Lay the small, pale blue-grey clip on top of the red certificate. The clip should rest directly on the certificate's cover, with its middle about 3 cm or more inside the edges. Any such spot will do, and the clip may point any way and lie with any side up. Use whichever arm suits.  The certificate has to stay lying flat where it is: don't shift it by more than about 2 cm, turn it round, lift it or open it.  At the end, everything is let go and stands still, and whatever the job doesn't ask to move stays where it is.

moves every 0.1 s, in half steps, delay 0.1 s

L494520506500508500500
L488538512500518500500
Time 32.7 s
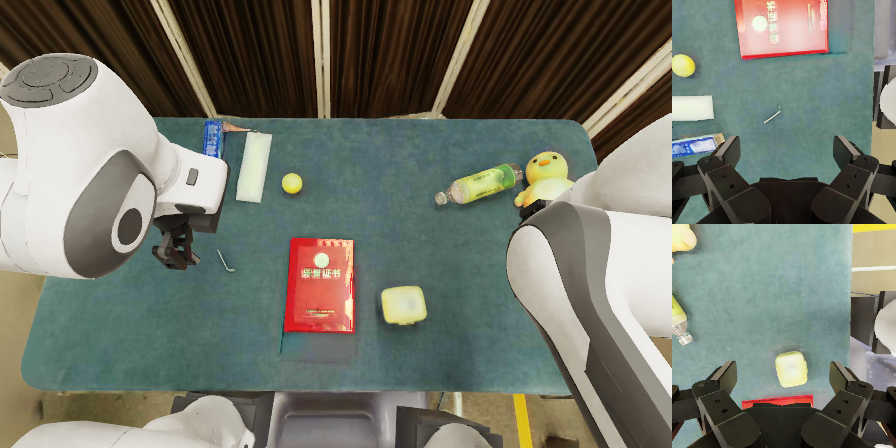C568 R575639286499600497490497401085e562553171 L449639301501600500490500400085e436553184

L480566518500530500489
L472592522498538500489
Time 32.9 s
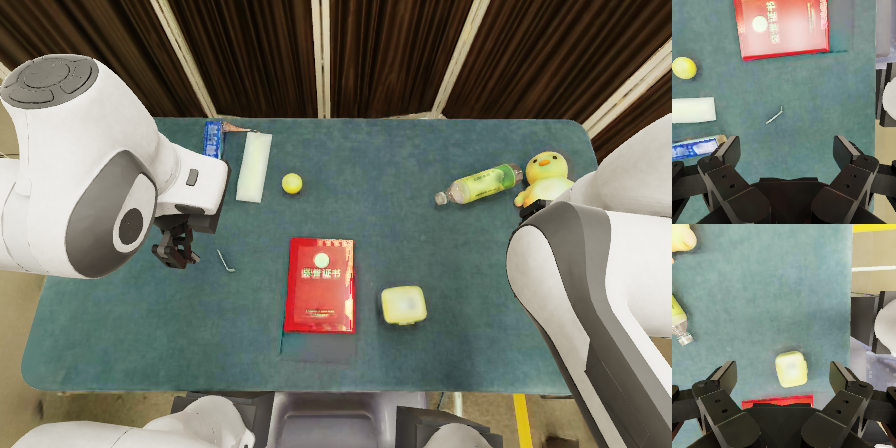C568 R575639286499600497490497401085e562553171 L449640302501600500487500401084e436552184

L472594518498536502491
L474600518498540502493
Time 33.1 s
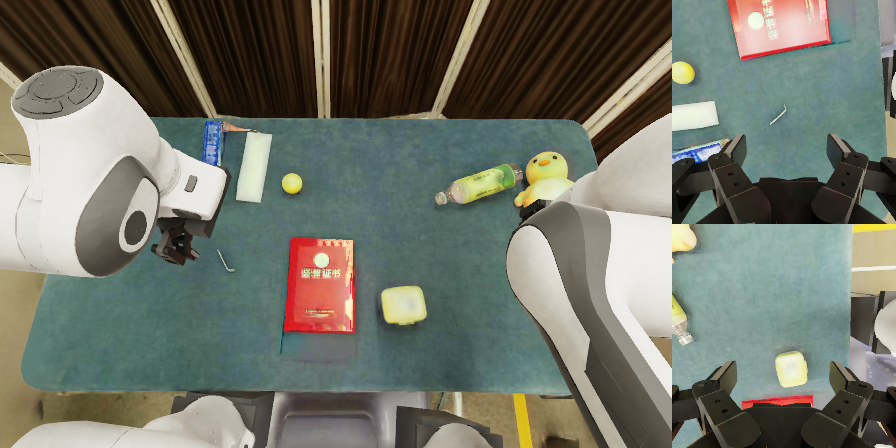C568 R575639286499600497490497401085e562553171 L447646303501600501478501402074e436551187

L478600520498542502493
L482590518498540500495
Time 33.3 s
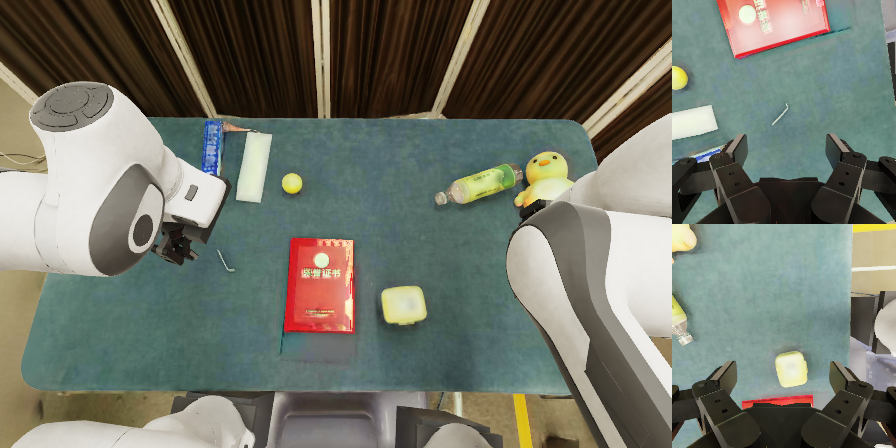C568 R575639286499600497490497401085e562553171 L445652305501600500470501405070e436549192

L480596516498540500493
L480600516498542502493
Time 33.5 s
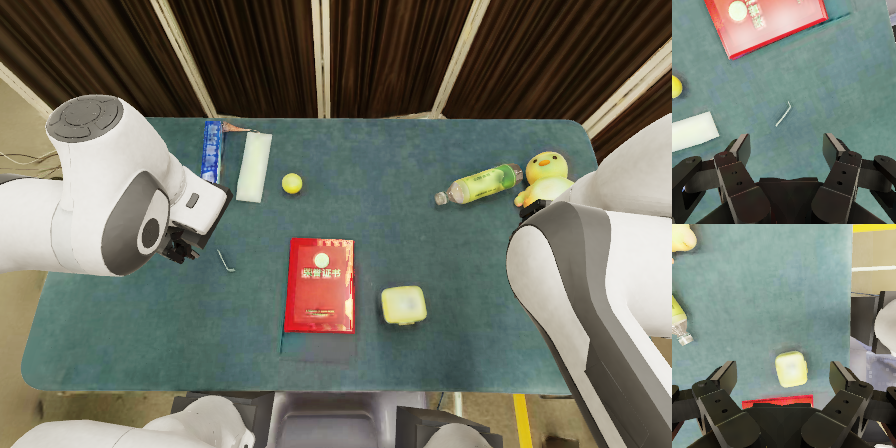C568 R575639286499600497490497401085e562553171 L444657306501600500463501407067e435548195

L482592514498538502494
L482598512498540502493
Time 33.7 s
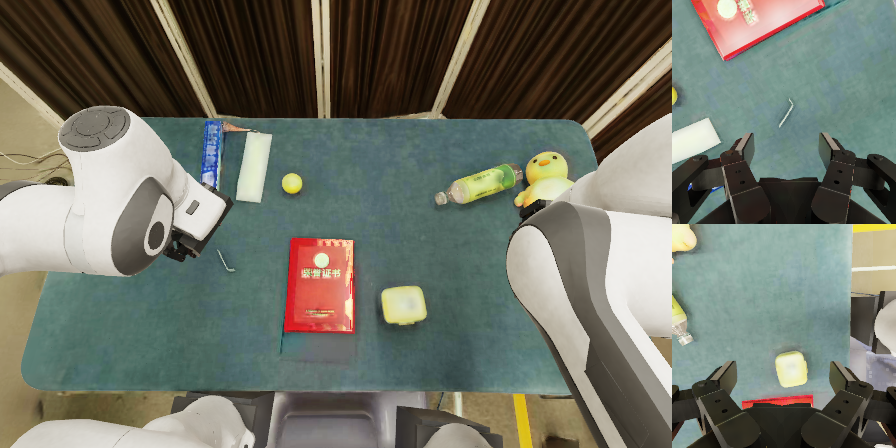C568 R575639286499600497490497401085e562553171 L442664308501600500452501412060e435547202

L482602514498542502493
L484594512498540502493
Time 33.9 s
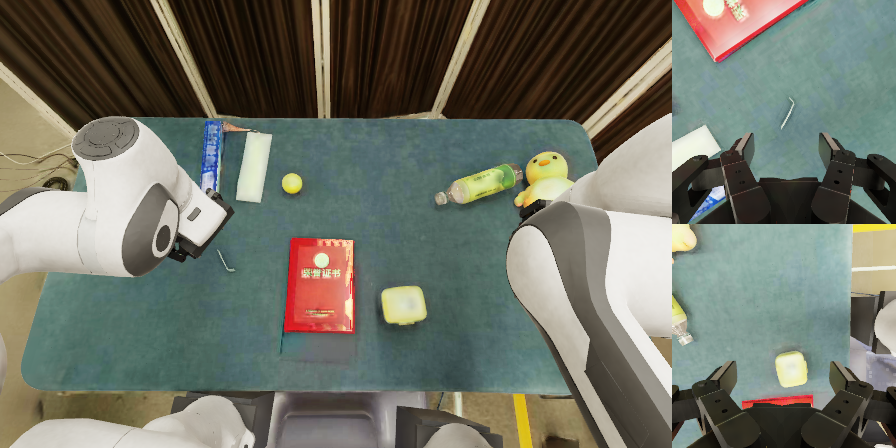C568 R575639286499600497490497401085e562553171 L441670309501600500445501417057e435546208

L484600508498540502492
L486598508498540502493
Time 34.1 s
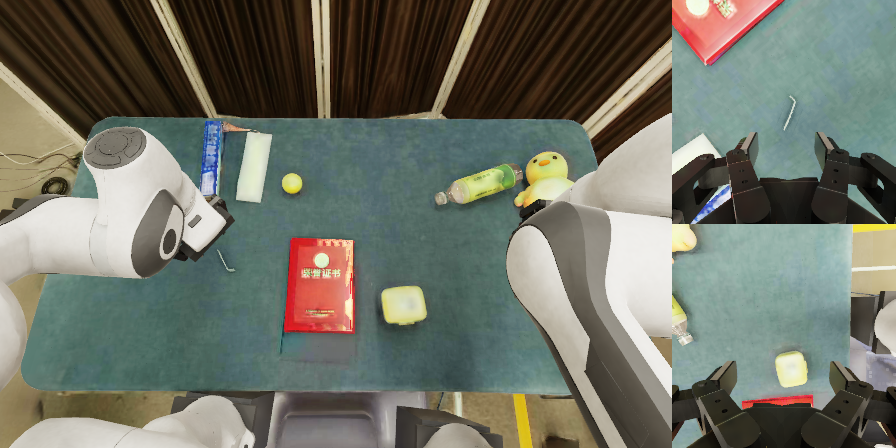C568 R575639286499600497490497401085e562553171 L440676310501600500437501422052e435545214

L488596506498538502495
L492572502498528502500
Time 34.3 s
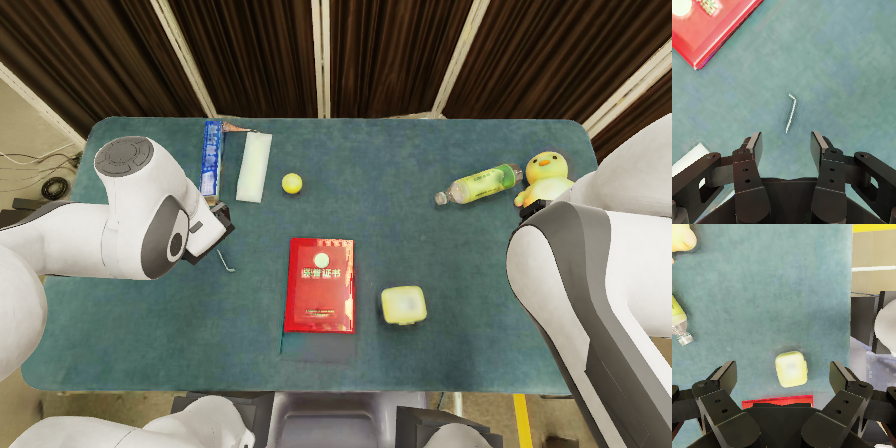C568 R575639286499600497490497401085e562553171 L439682311501600500430501428045e436545221

L494564500498524502495
L496554500500522500495
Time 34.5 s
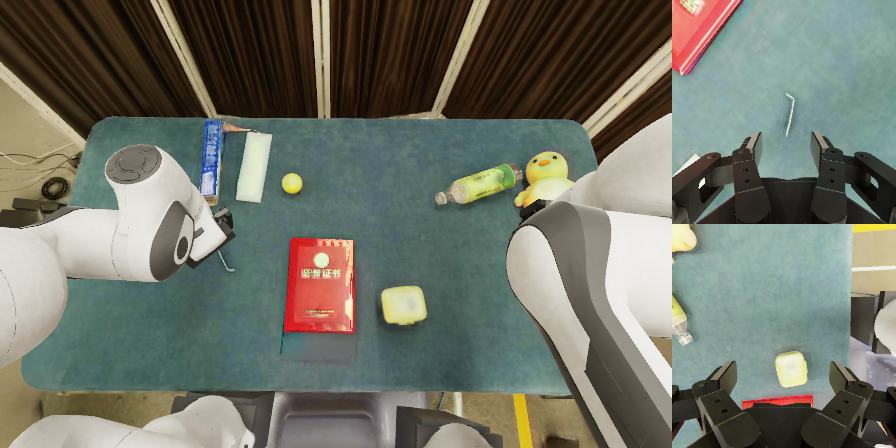C568 R575639286499600497490497401085e562553171 L438687311500600500425500434045e437545227

L496550502500520500500
L498546500500518498500
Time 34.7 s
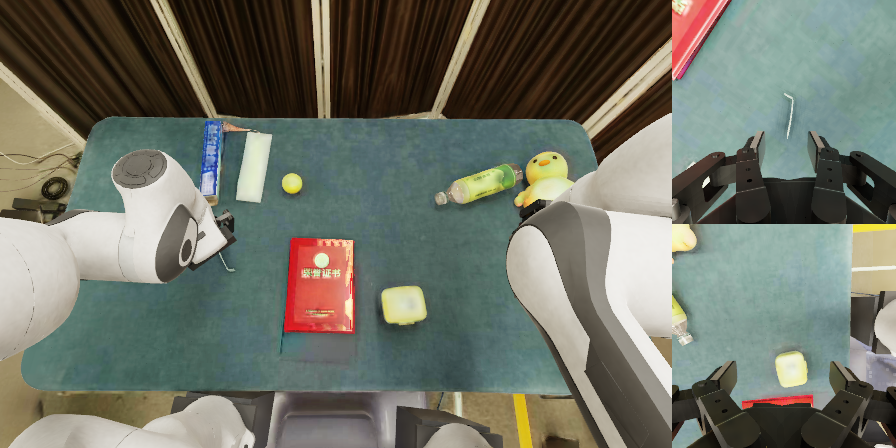C568 R575639286499600497490497401085e562553171 L438690311499600500422500438040e438545230

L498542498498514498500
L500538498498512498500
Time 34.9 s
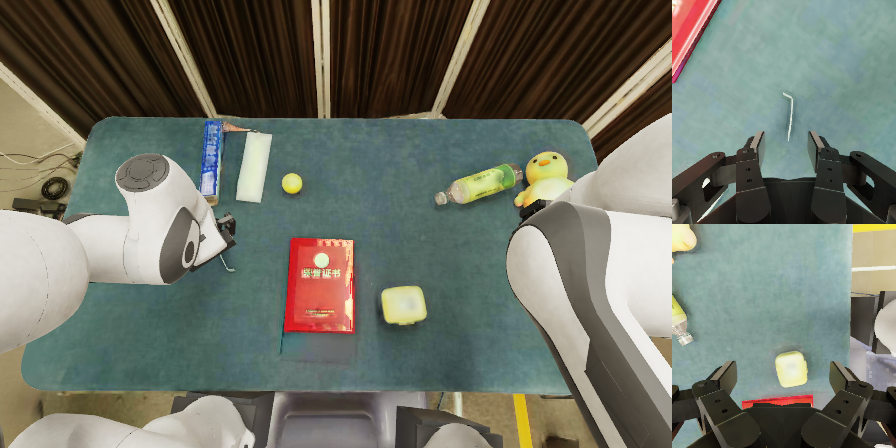C568 R575639286499600497490497401085e562553171 L438692312499600500420500440040e438546233

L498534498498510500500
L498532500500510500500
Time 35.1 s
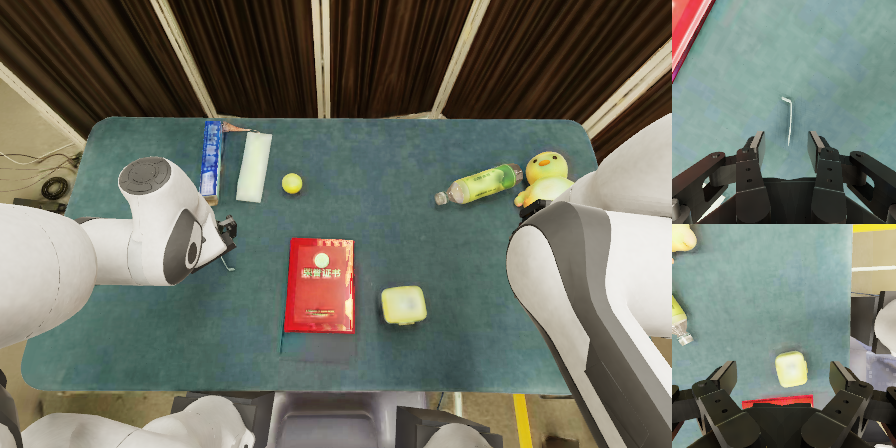C568 R575639286499600497490497401085e562553171 L438694311500600500418500443040e439546235

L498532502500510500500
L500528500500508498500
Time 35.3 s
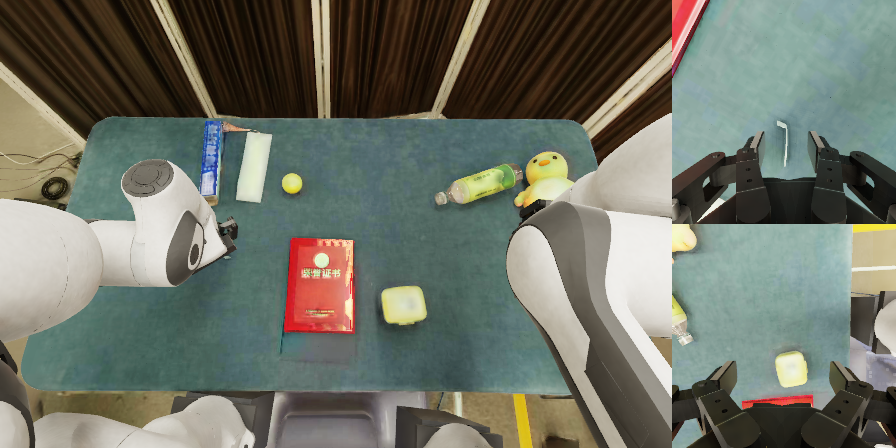C568 R575639286499600497490497401085e562553171 L438696311499600500416500445040e439546237

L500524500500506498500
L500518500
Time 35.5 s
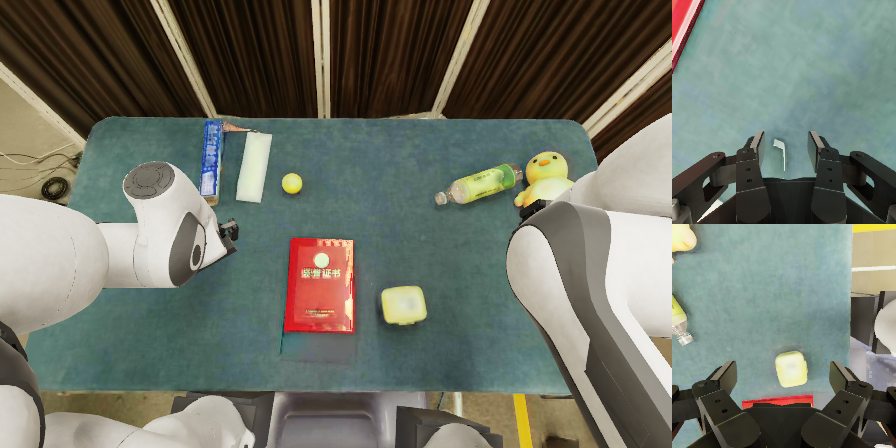C568 R575639286499600497490497401085e562553171 L438698311500600500416500446040e440547239

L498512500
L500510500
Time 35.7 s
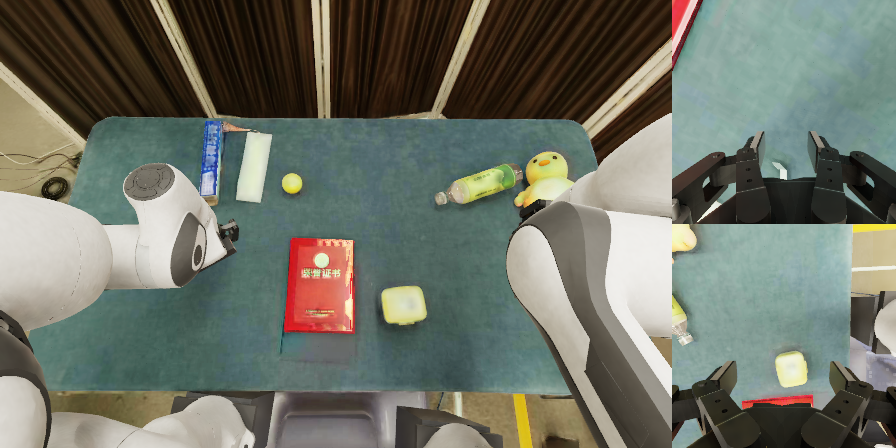C568 R575639286499600497490497401085e562553171 L438698311500600500415500447040e440547239

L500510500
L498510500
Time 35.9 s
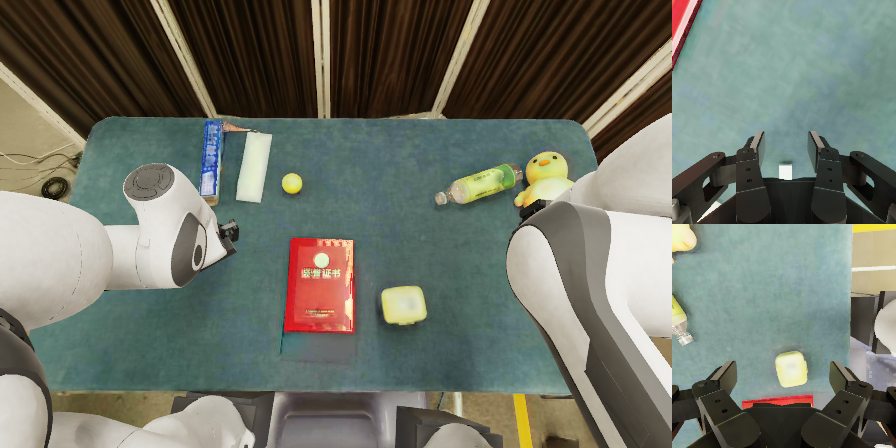C568 R575639286499600497490497401085e562553171 L438698311500600501415500447040e440547240

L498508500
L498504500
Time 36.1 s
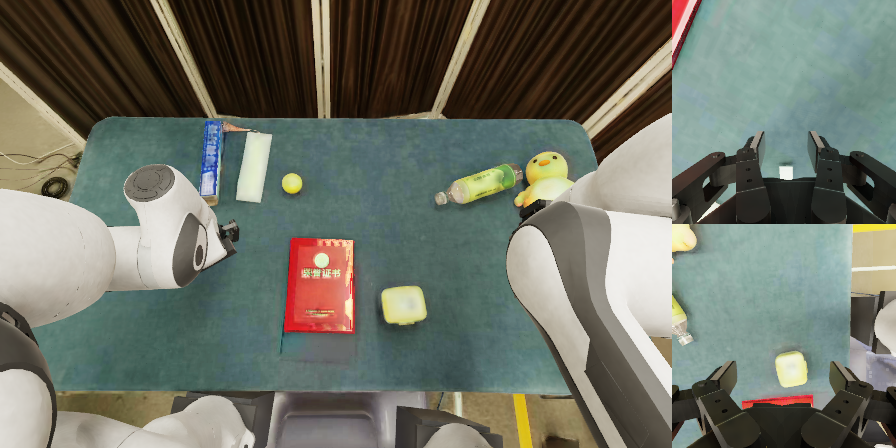C568 R575639286499600497490497401085e562553171 L438699311500600500415501448040e440547241

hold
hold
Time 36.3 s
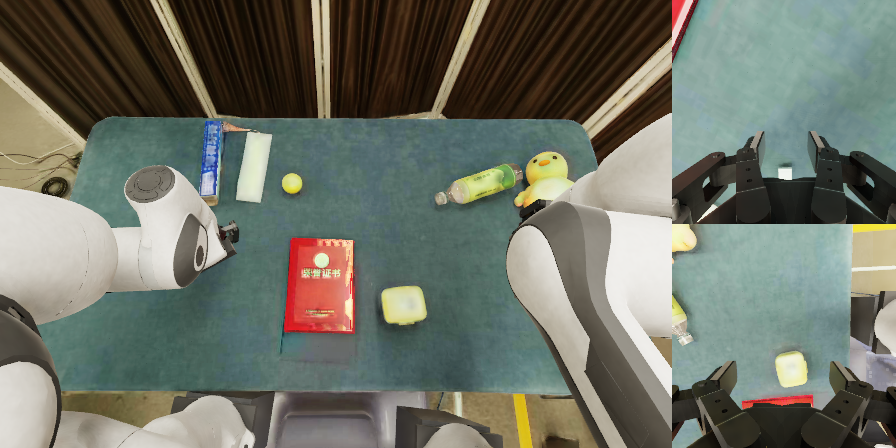C568 R575639286499600497490497401085e562553171 L438700311500600500415500448040e441547241

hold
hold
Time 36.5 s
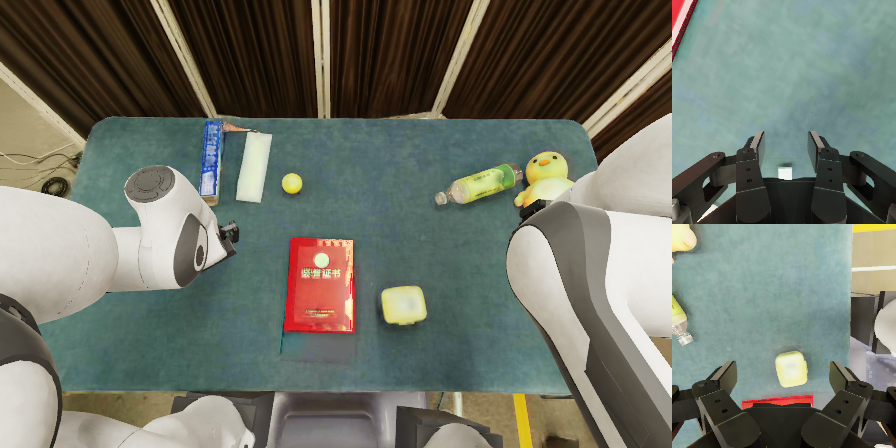C568 R575639286499600497490497401085e562553171 L438700311500600500415500448040e441547241

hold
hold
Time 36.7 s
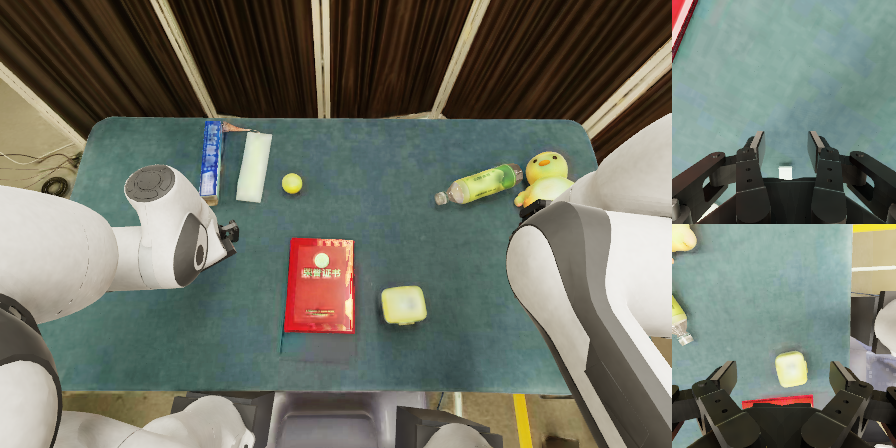C568 R575639286499600497490497401085e562553171 L438700311500600500415500448040e441547241

hold
L494500510
L486500522
L474502544498498500500
L463504560498496502500
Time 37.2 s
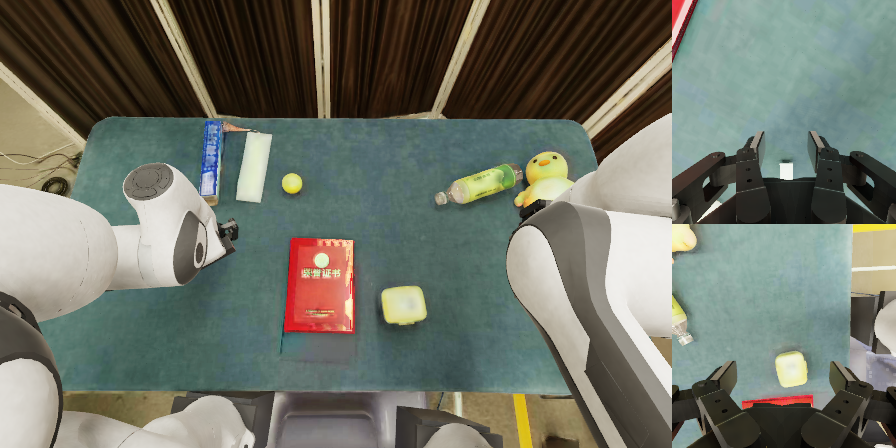C568 R575639286499600497490497401085e562553171 L437699313501600501415501448040e441548242

L461510560496496502505
L462514556496496502505
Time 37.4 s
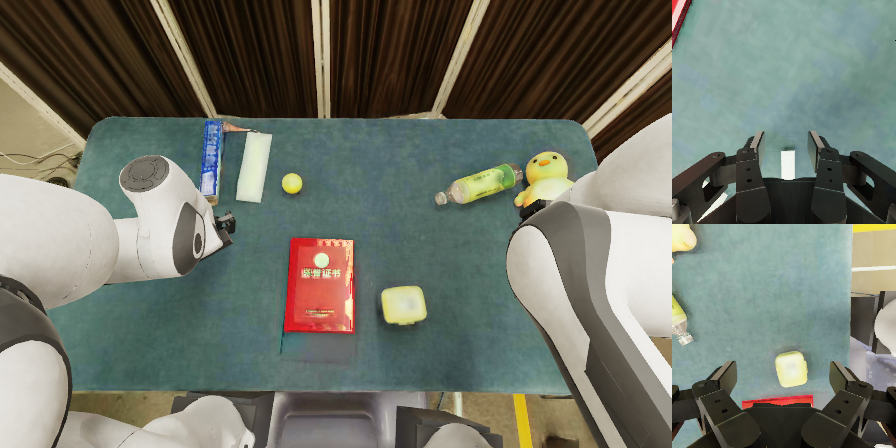C568 R575639286499600497490497401085e562553171 L435699318500600502415501447041e441548244

L470518538494498500500
L476520526494498500500
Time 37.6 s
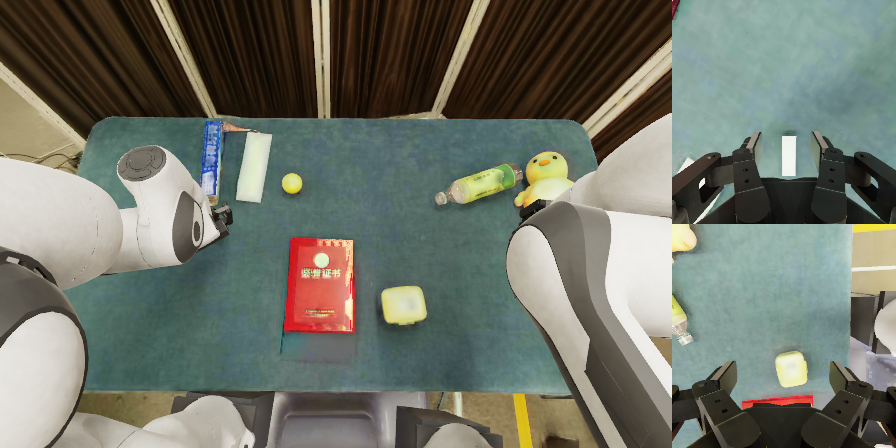C568 R575639286499600497490497401085e562553171 L433699322500600502416501446045e442549247

L486526512
L492530504
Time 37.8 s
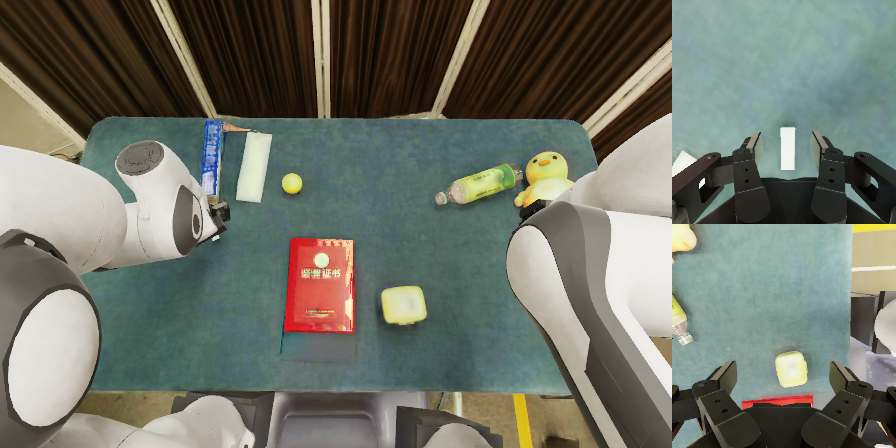C568 R575639286499600497490497401085e562553171 L431700324500600502416501446045e442550250

L498542500
L500552500
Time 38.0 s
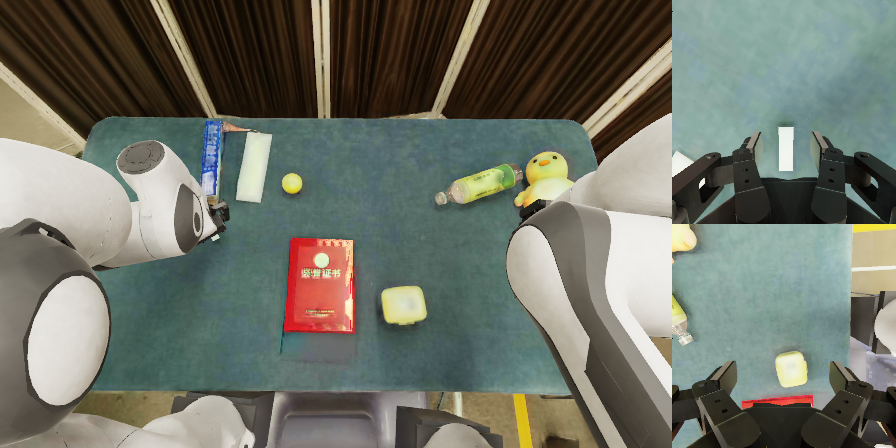C568 R575639286499600497490497401085e562553171 L430702324500600501416500445045e442551252

L500548502
L500540504
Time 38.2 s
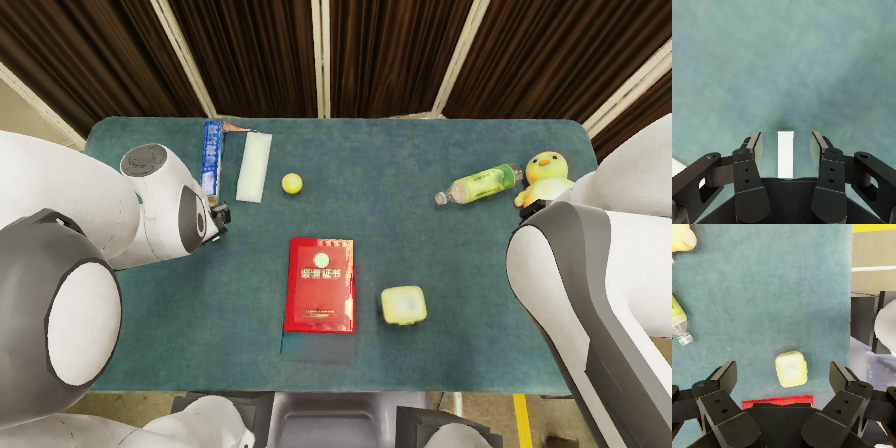C568 R575639286499600497490497401085e562553171 L430705324500600500416500445045e443553255

L500526506500500500493
L500514506500500500493
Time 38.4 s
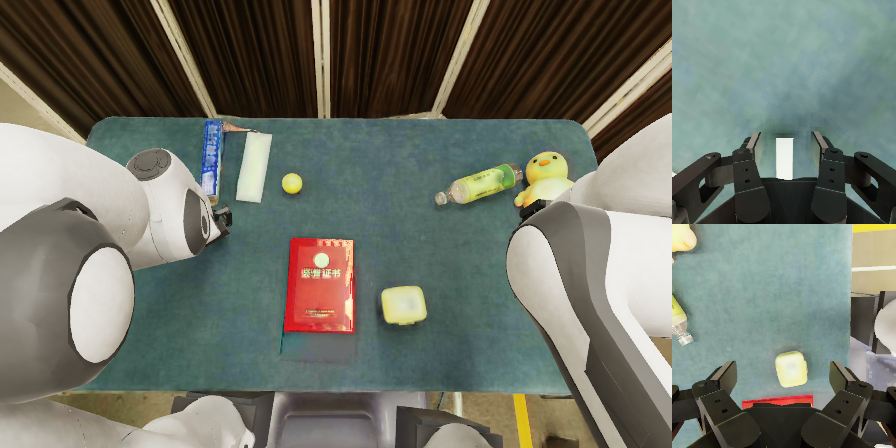C568 R575639286499600497490497401085e562553171 L430708323500600500416499445045e444554258

L500506506502500498488
L500504506502500498494
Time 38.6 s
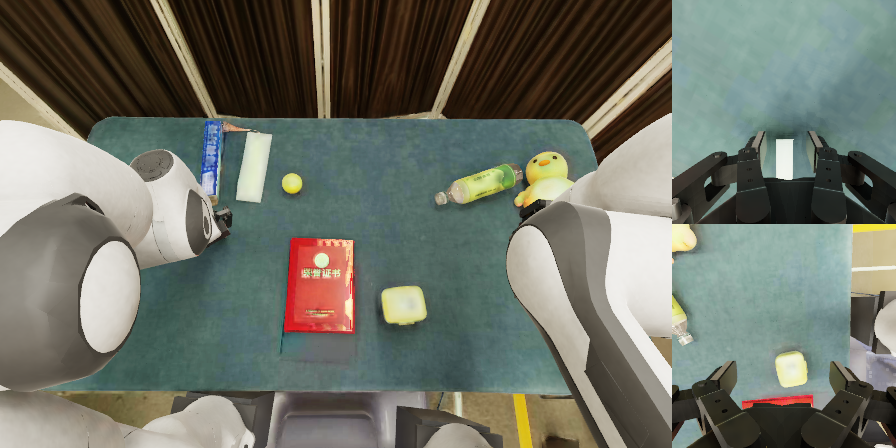C568 R575639286499600497490497401085e562553171 L430709323499600499416499445037e444555259

L502504504502500498489
L502504504500500498494
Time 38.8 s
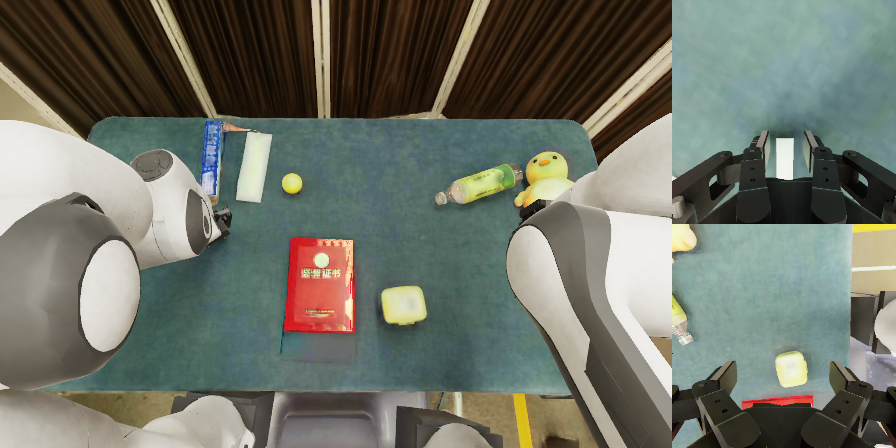C568 R575639286499600497490497401085e562553171 L430709324499600500416499445032e444555259

L502504502500500500489
L500504502500500500494
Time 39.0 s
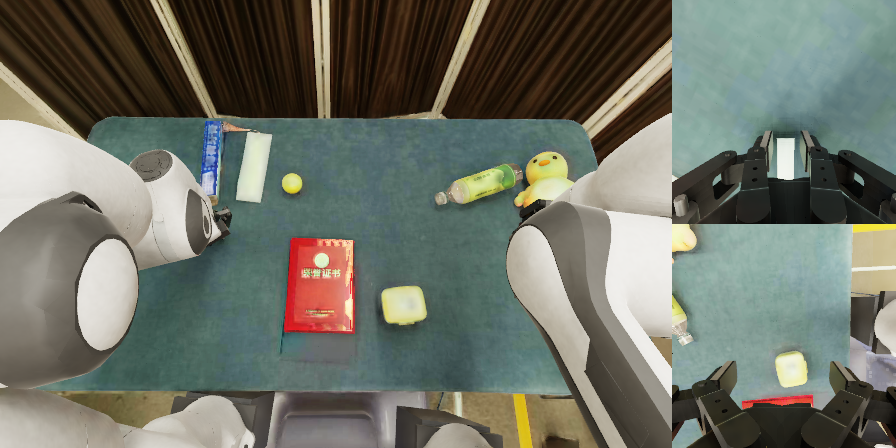C568 R575639286499600497490497401085e562553171 L430709324500600500416500445026e443555259

L500504502500500500491
L500502500500500500495
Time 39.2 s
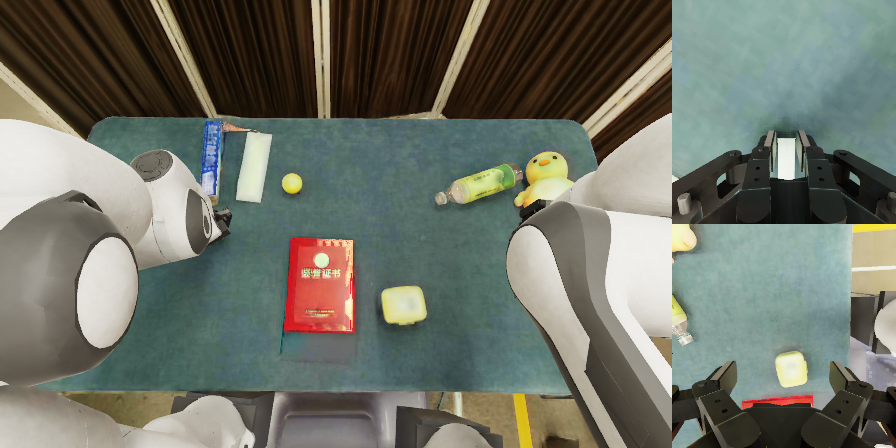C568 R575639286499600497490497401085e562553171 L430710324500600500416500445020e443555260

L500502500500500500481
L500500500500500500484
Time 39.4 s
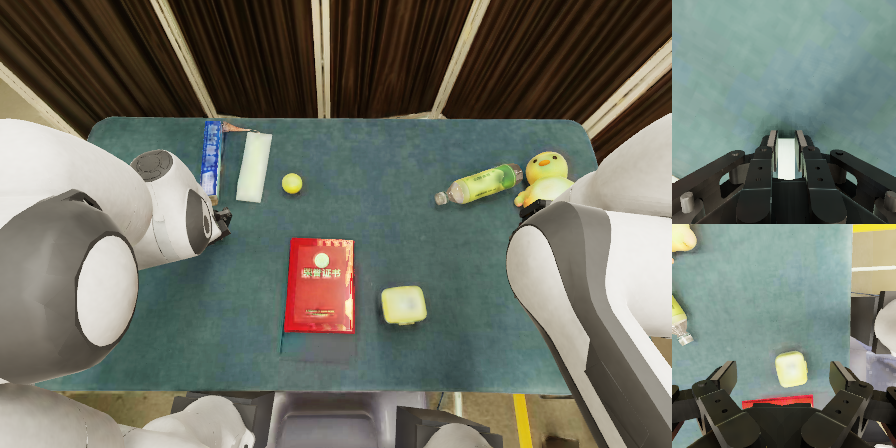C568 R575639286499600497490497401085e562553171 L430710324500600500416500445016e443555260

L500500500500500500484
L500500500500500500484
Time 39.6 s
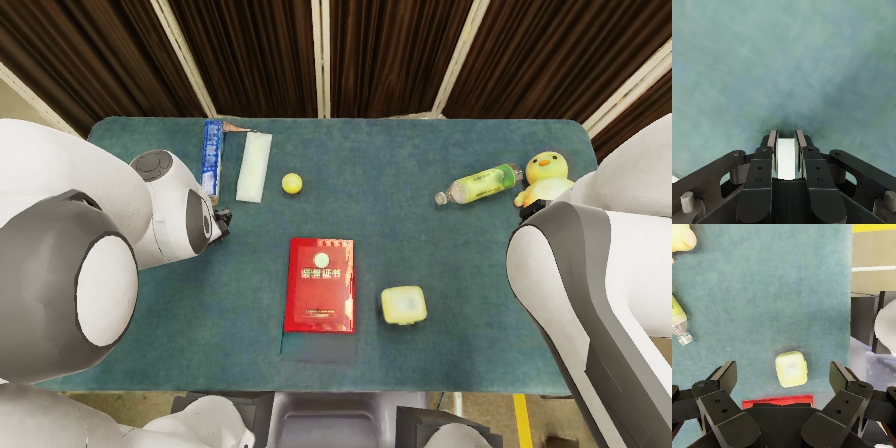C568 R575639286499600497490497401085e562553171 L430710324500600500416500445016e443555260

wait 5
L500492498
L500482498
L504464498
L506444496
L512436492
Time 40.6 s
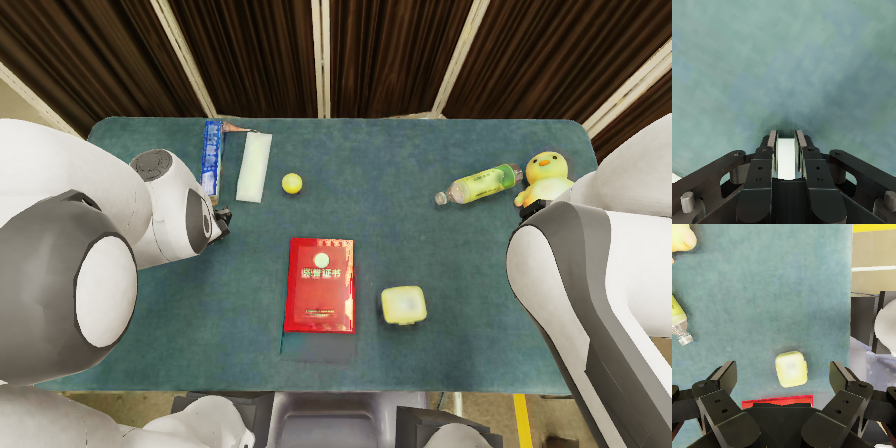C568 R575639286499600497490497401085e562553171 L430709325500600500416500446016e443555259

L518432484
L516446480
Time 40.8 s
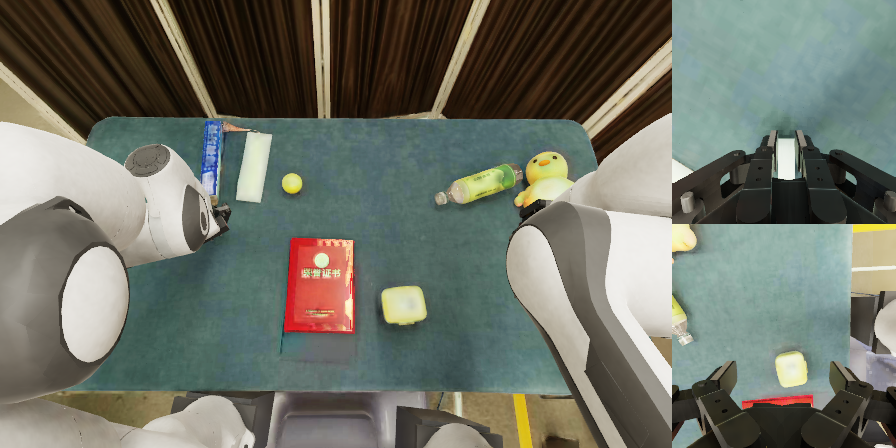C568 R575639286499600497490497401085e562553171 L431706326500600501416501446016e443554257

L514462476
L508476472
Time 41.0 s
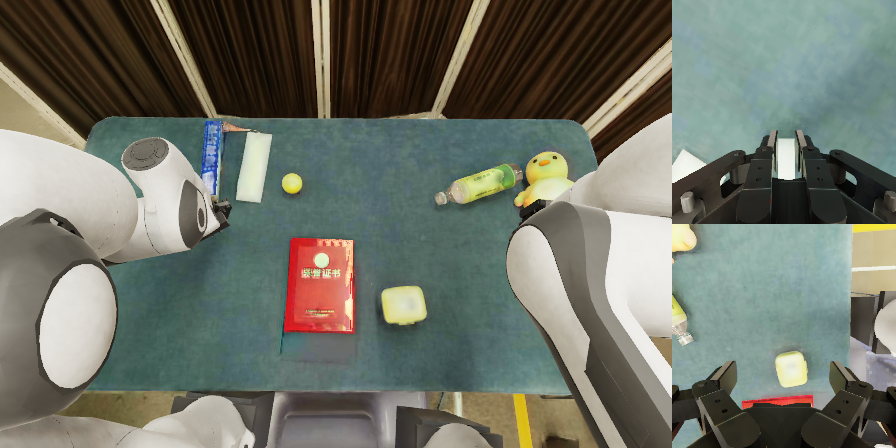C568 R575639286499600497490497401085e562553171 L432702327500600502416501447016e442552254

L504484472
L502488474
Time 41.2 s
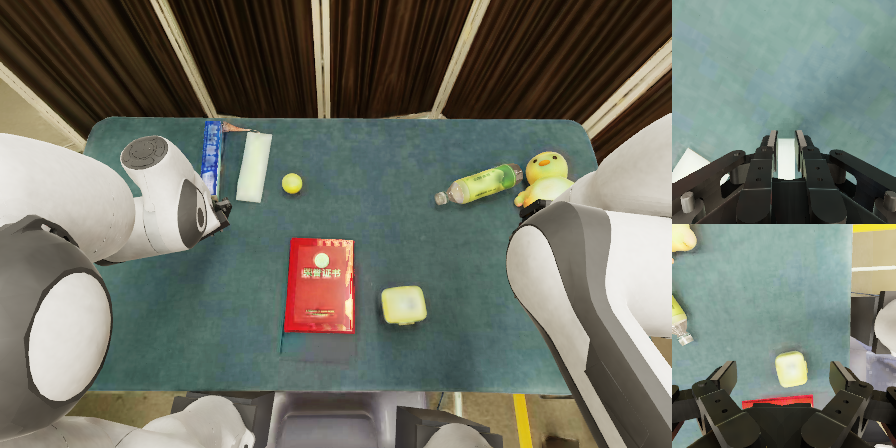C568 R575639286499600497490497401085e562553171 L432701326501600502416501446016e442552253

L502488474
L504486480
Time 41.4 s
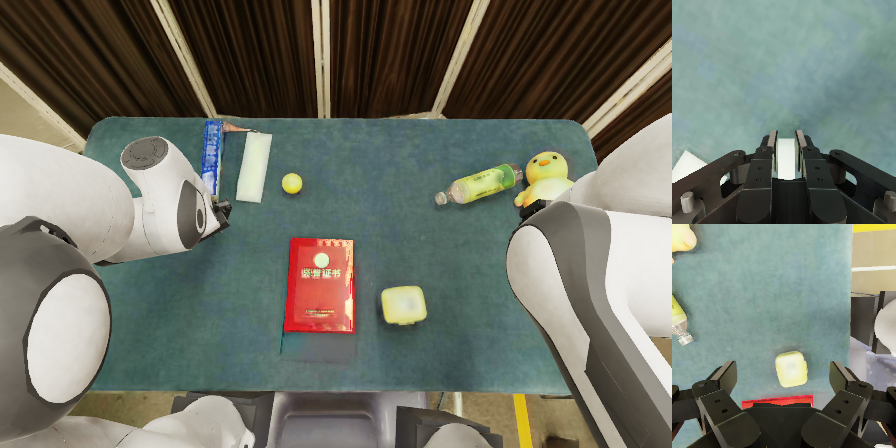C568 R575639286499600497490497401085e562553171 L432701326500600501416501446016e442552252

L504488486
L502492492
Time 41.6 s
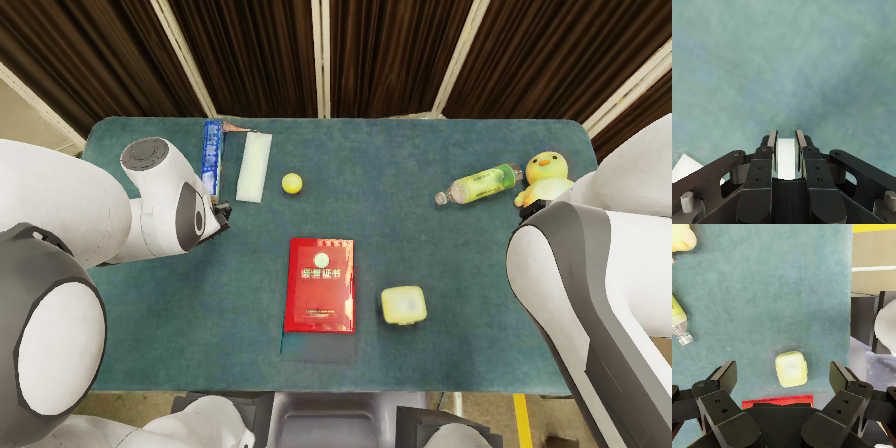C568 R575639286499600497490497401085e562553171 L432701324500600500416500446016e442551251

L500496498
hold
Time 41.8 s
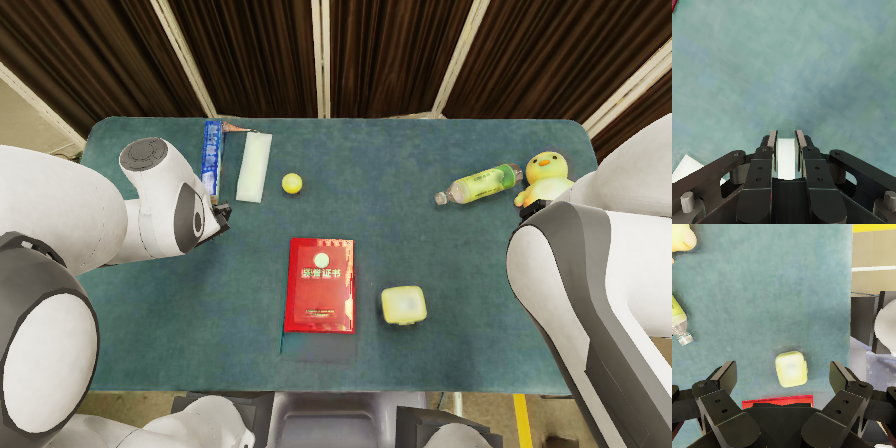C568 R575639286499600497490497401085e562553171 L433700323500600500416500445016e442550249

L498504502
L498504504
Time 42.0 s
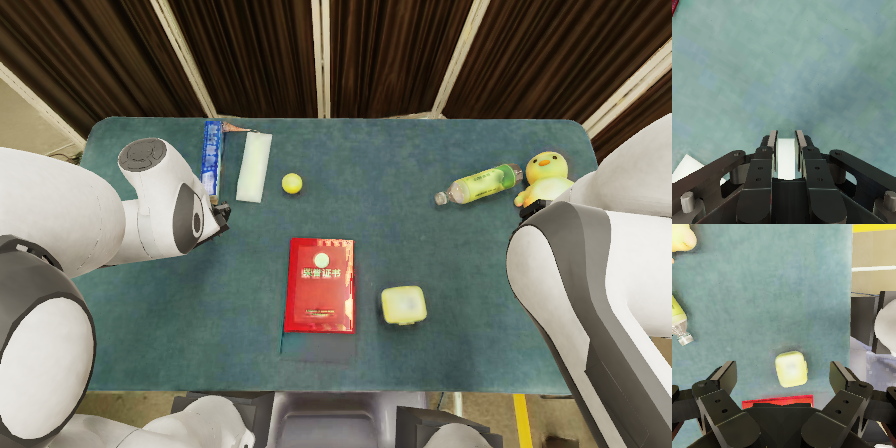C568 R575639286499600497490497401085e562553171 L433699323500600500416500445016e442550249

L500504504
L500504504
L500504504
L500504504
L500504504
L500504504
L500504504
L500504504
L500502504
L500502506
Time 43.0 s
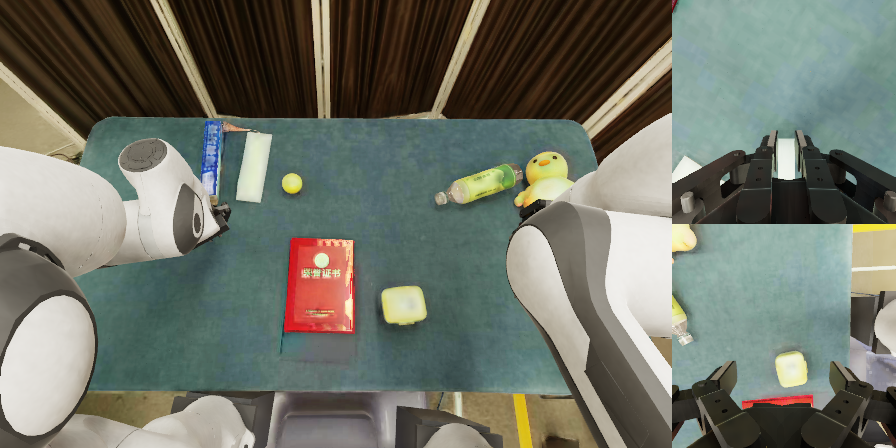C568 R575639286499600497490497401085e562553171 L433700323500600500416500445016e442550249

L500500506
L500500504
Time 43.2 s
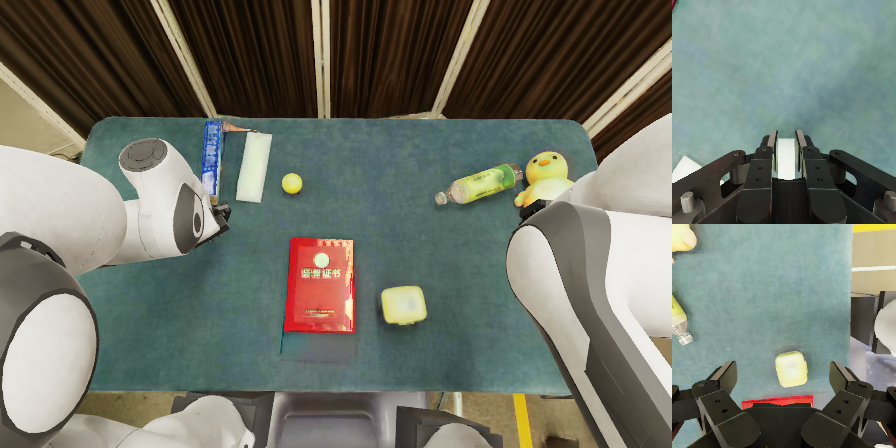C568 R575639286499600497490497401085e562553171 L433700323500600500416500445016e442550249

hold
hold
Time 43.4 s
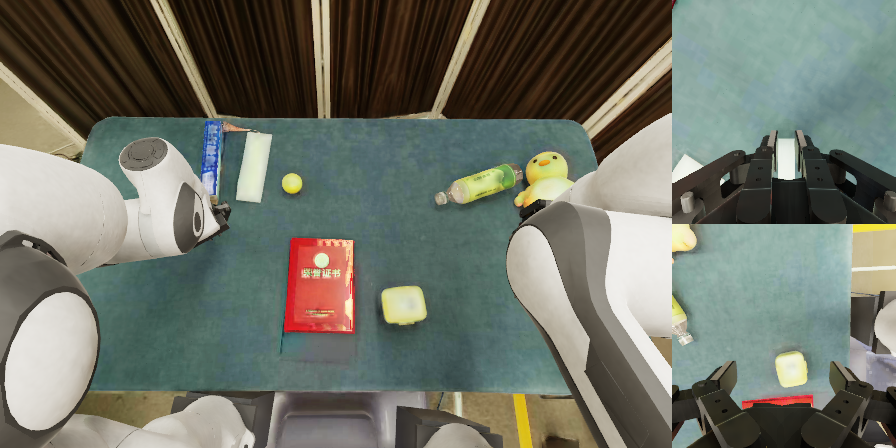C568 R575639286499600497490497401085e562553171 L432700323500600500416500445016e442550249

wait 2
L522496490
L544494482
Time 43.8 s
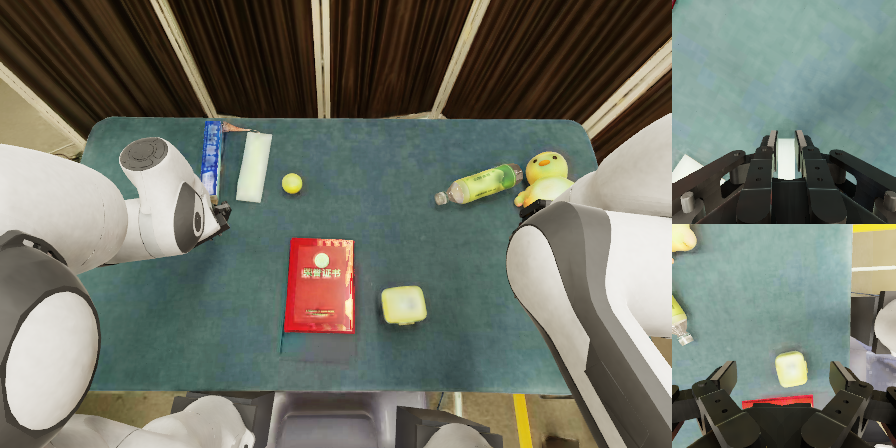C568 R575639286499600497490497401085e562553171 L433700323500600500416500445016e442550250

L570492471
L588488459
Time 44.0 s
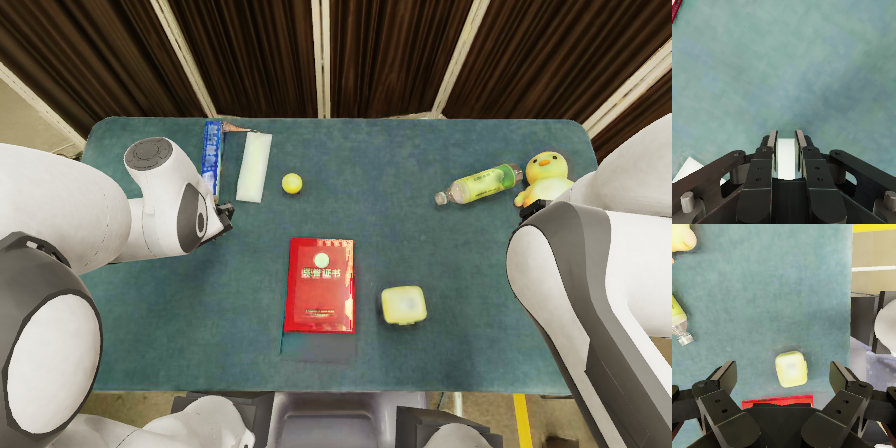C568 R575639286499600497490497401085e562553171 L435700323500600500416499446016e443550249

L594486451
L592482447
